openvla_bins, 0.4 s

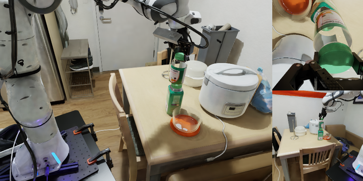R 220 -166 841, 23 68 69, -60 -46 65, 60. Camera 680, 1 -83 -56

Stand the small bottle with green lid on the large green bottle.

128 128 128 128 128 128 58
